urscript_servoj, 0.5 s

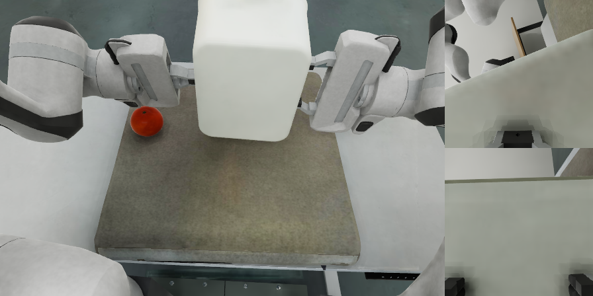R joints 69 -32 -76 -156 70 114 -3, 368 -89 187, 3 100 0, -7 0 -100, 77. L joints -4 -8 16 -155 -81 88 -59, 369 110 184, 5 -100 -1, 32 3 -95, 0. Camera -16 25 549, 54 4 -84, 9 -100 1
servoj([1.2126, -0.5604, -1.3242, -2.7225, 1.2217, 1.9919, -0.0608]) # right
rq_move(4) # right
servoj([-0.0766, -0.1310, 0.2764, -2.7033, -1.4212, 1.5313, -1.0272]) # left
rq_move(255) # left

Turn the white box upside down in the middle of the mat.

servoj([0.9847, -0.6496, -0.8711, -2.8490, 1.4248, 2.3946, 0.7181]) # right
rq_move(0) # right
servoj([-0.0656, -0.4747, 0.1787, -2.9210, -1.6228, 1.9392, -1.8383]) # left
